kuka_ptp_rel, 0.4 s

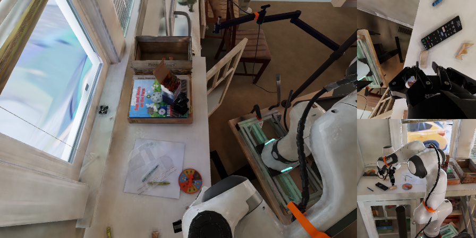R joints -3 -2 15 -125 0 123 106, 517 110 62, 0 0 -100, 100 -9 0, 48. Camera 555 57 744, -15 -42 -89, -94 33 0

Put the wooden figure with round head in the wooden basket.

PTP_REL {A1 0.07, A2 2.37, A3 -0.05, A4 -2.24, A5 -0.78, A6 4.47, A7 0.51}
GRIP(47.4)
